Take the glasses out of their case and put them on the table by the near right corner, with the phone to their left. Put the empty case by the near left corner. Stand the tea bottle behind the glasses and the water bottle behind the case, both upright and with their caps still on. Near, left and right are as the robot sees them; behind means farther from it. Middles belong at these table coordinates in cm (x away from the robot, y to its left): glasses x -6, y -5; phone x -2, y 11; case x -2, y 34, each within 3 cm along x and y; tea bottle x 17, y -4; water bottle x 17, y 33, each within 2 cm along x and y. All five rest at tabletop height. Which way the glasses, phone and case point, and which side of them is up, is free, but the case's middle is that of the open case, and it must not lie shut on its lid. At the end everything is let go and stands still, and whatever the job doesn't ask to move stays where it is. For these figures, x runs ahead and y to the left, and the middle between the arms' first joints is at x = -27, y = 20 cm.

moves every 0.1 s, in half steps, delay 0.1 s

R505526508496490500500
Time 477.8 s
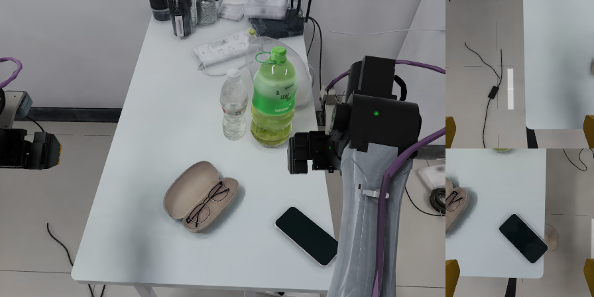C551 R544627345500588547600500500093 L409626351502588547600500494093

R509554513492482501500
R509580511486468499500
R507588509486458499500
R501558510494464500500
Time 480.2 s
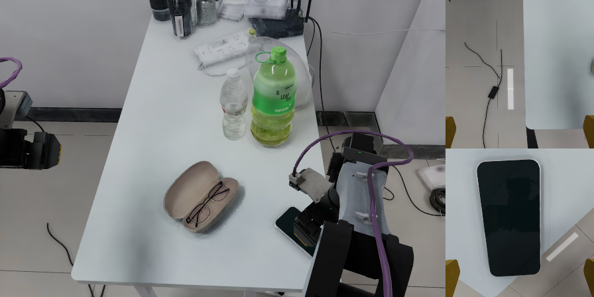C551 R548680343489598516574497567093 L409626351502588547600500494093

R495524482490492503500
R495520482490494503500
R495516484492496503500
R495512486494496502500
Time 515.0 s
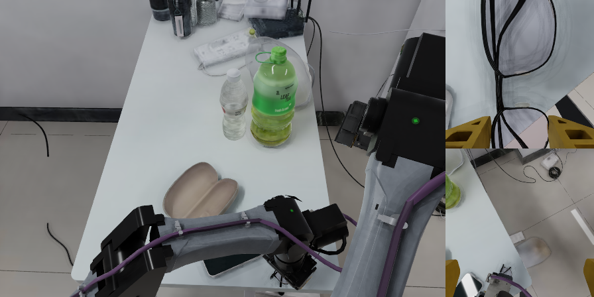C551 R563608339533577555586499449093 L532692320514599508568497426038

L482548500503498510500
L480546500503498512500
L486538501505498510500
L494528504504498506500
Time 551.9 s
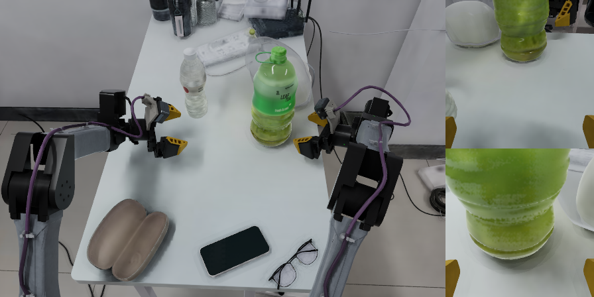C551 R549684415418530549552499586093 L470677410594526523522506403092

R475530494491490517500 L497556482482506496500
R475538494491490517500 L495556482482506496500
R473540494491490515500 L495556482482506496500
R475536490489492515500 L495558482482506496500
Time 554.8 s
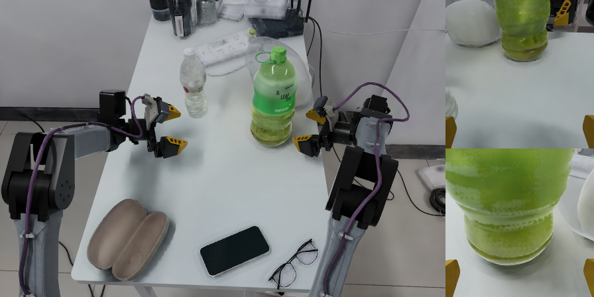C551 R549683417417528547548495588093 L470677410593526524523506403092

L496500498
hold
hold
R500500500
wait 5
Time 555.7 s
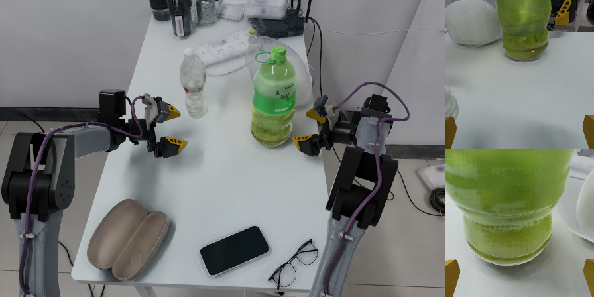C551 R549683418417528548548494587093 L470677410593526524523506403092

R500504500
R500506498
R500508498
R498510496
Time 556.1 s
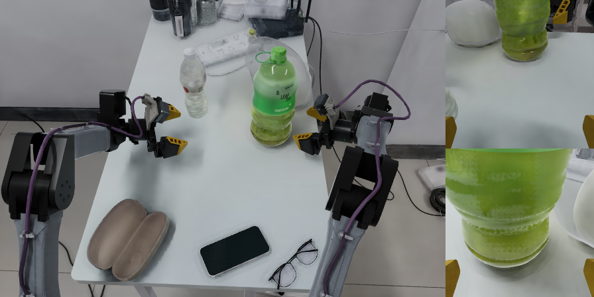C551 R549682418417528548548493587093 L470677410594526524523506403093

R498510496
R498510496
R498510496
R498510496
R498510496
R498510496
R498510496
R498510496
R498510496 L500500500
R498510496
R498510496
R500510496
R498510496
R498510496
R500510496
R498510496
R498510496
R498510496
R498510496
R500510496
R500510496
R498510496
R498510496
R476502502500496506500
R454494508505494510500
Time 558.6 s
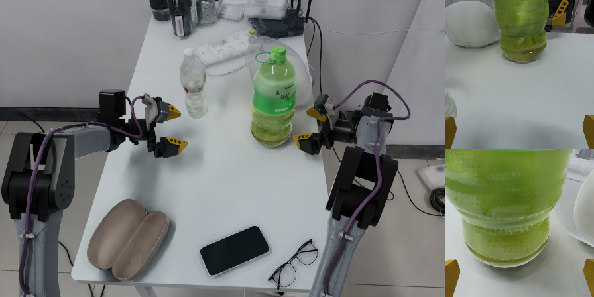C551 R549683418417528548548495587093 L470677410594526523522506403093

R441492511505492512500
R435476519509492509500
R445454533514496499500
R455450538515502493500
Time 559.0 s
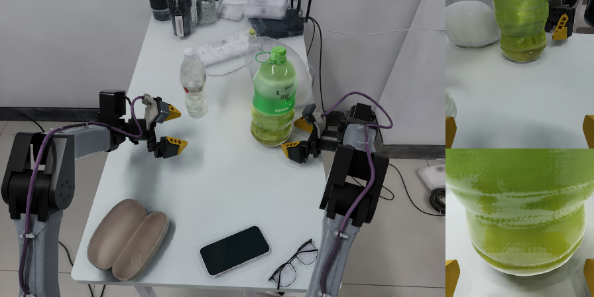C551 R539691417413526543545505589093 L470677410594526523522506403093

R469442533515502491500
R468438527515498491500
R443442515515492493500
R416446501514486495500
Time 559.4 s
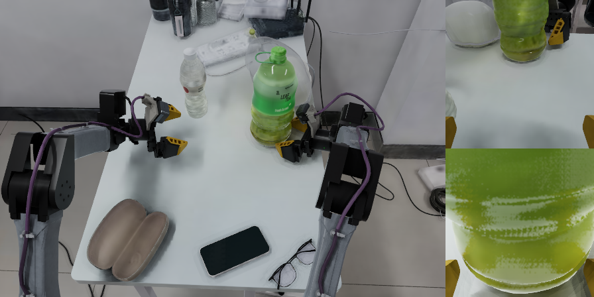C551 R538692419415527544547505588093 L470677410594526523522506403093

R409448498514486497500
R387444491512480501500
R366444483510474505500
R366442483511472507500
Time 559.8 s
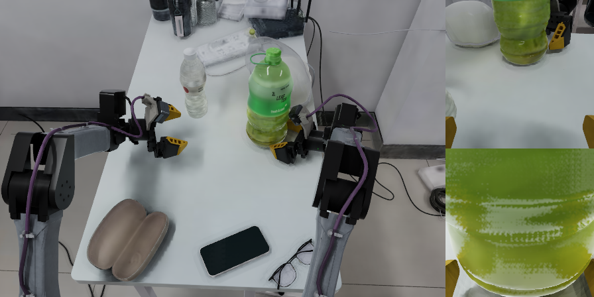C551 R531693418415529543546503589094 L470677410594526523522506403093

R362438479511472507500
R362436477513472507500
R363434473513472507500
R365432475514472505500
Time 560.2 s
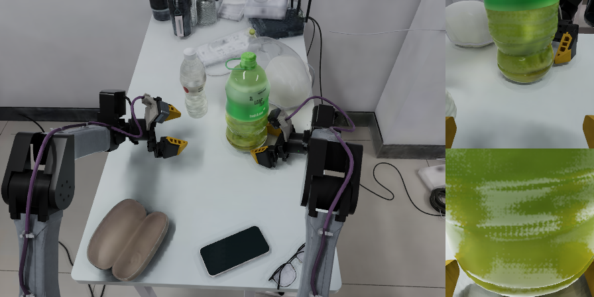C551 R518694415411529536539506592094 L470677410594526523522506403093

R365434475515472507500
R365436473513474507500
R394436479513478507500
R400438478513480507500
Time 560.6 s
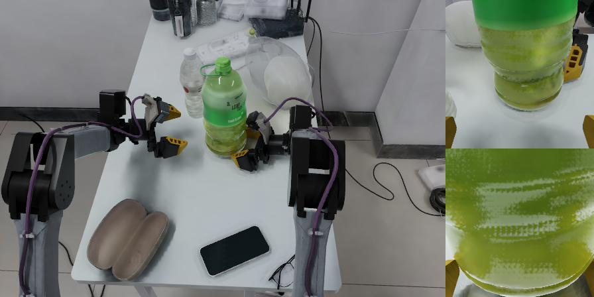C551 R502694411408529527530506595094 L470677410594526523522506403093

R408440480511480507500
R418442481509482507500
R430444484506484505500
R438448483506486505500
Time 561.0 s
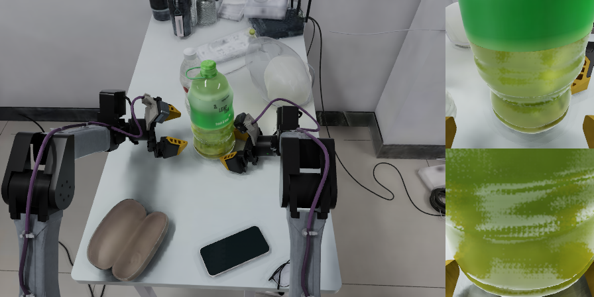C551 R496694410407529524527507596094 L470677410594526523522506403093

R457446490508488505500
R469442495510490505500
R476440496512492505500
R482438500514492505500
R486436501515494507500
R490434503515494507500
R496434504517496507500
R500432506517496507500
R500432506517496507500
R500432506516496505500
R499432506516496505500
R497432506516496505500
R499432506517496507500
R499432506517496507500
R499432506516496505500
R497432506516496505500
R497432506516496505500
R499432506516496505500
R499432506516496505500
R499432506516496505500
R499432506516496505500
R499432506516496505500
R499434506516496505500
R499434506516496505500
R500500500500500500500
hold
hold
hold
hold
hold
R500500500
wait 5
R524482494 L500520498492504499500
R547464486498500500500 L500538494484508499500
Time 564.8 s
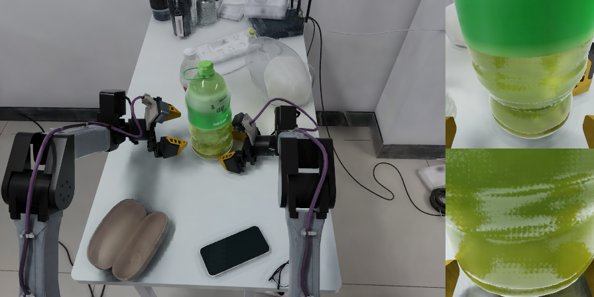C551 R496694410407529524527507596094 L470677410594526523522506403093

R545458486 L500542494482508500500
R558458475496502498500 L499556486480510498500
R563458463496502498500 L498574480478512498500
R562458455496502498500 L496580480476512498500
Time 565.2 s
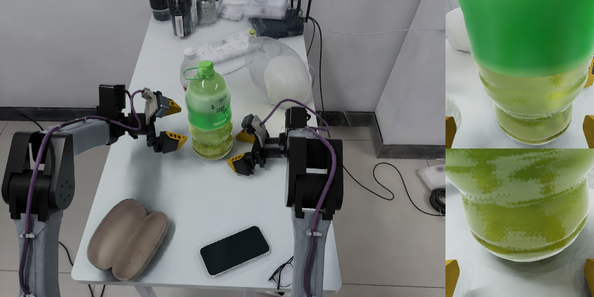C551 R504693406408530524528511595094 L470675411594526520520505402093

R562450445500506496500 L497574482480512496500
R557448437501508494500 L495564482482510496500
R553444433503510492500 L495558484484510495500
R555442439505510488500 L493554489488508495500
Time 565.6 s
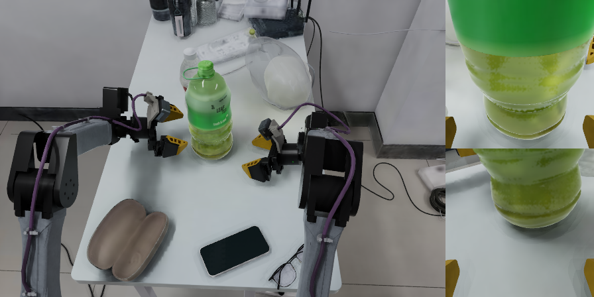C551 R514688397409531527533514594094 L471678410595527516516501401093

R557448439503512486500 L493552491490508495500
R557456437501512486500 L491552491490508497500
R557462433497514484500 L491550491490506497500
R556464431497514484500 L491552491488504497500
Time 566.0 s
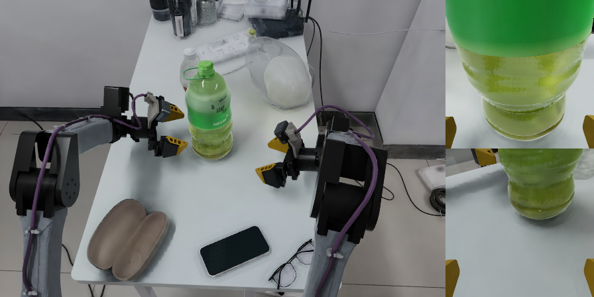C551 R523680388412533534540511591094 L471678410595526514514504401093

R554464431497514484500 L491552489486504495500
R554464431497514484500 L491552489486504495500
R554464429495514482500 L491554489486502497500
R552468429493512485500 L491554491486502497500
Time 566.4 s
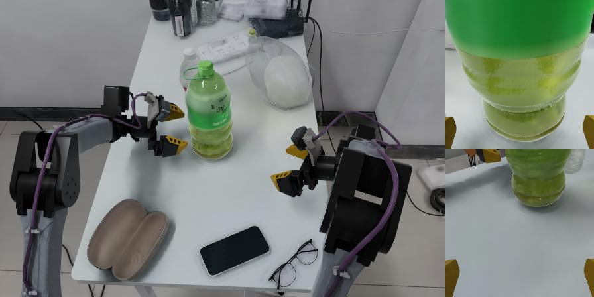C551 R532675379417537541547509588094 L471677410596526514513504401093

R552468425491512485500 L489554491486502497500
R550470424489512485500 L489554491486502497500
R545470420489512487500 L489554491486502497500
R546464426491512485500 L489554491486502497500
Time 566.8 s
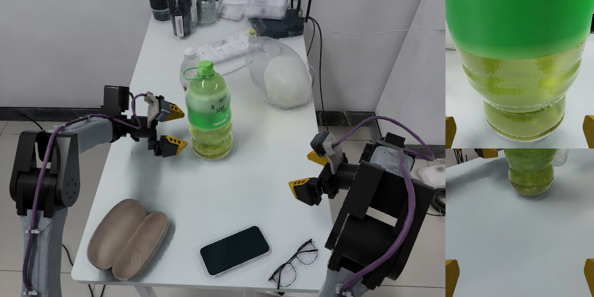C551 R543668369424543549557506582094 L471677410596526514513504401093

R548458430493512485500 L491554491486502497500
R548456432493512485500 L491548491488502497500
R534466447493506489500 L495532490490502499500
R533470443491506489500 L499518490494502499500
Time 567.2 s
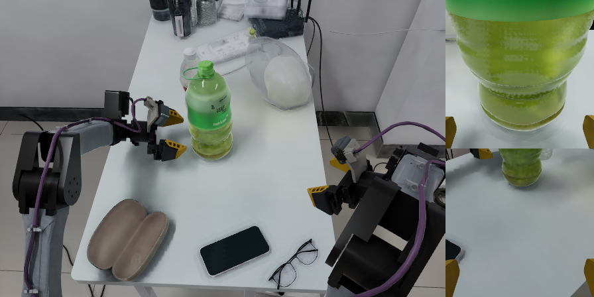C551 R550663361430546555563504577094 L470682410596526513513500401093

R533470443491506489500 L499514492494502499500
R535468439491508489500 L499514492
R532466445493508489500 L499514492
R524470454493504489500 L499514492
